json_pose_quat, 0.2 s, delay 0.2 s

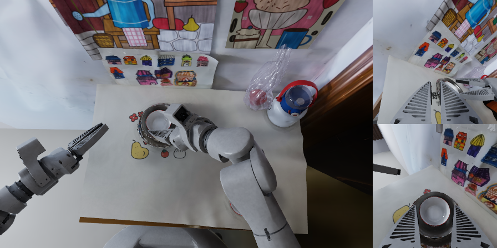R 647 15 83, 40 59 -70, 82 -57 -1, 86. L 610 196 99, 77 -58 -27, -31 -71 63, 20. Base. Camera 413 -87 769, 31 3 -95, 5 -100 -2
{"right": {"position": [0.647, 0.015, 0.083], "rotation": [0.186, -0.817, -0.426, -0.341], "gripper": 0.086}, "left": {"position": [0.610, 0.196, 0.099], "rotation": [0.381, 0.796, 0.027, 0.469], "gripper": 0.020}, "base": [0.000, 0.000, 0.000]}

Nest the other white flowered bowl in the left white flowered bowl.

{"right": {"position": [0.602, -0.049, 0.100], "rotation": [0.167, -0.831, -0.384, -0.365], "gripper": 0.104}, "left": {"rotation": [0.381, 0.796, 0.026, 0.470], "gripper": 0.021}, "base": [0.000, 0.000, 0.001]}
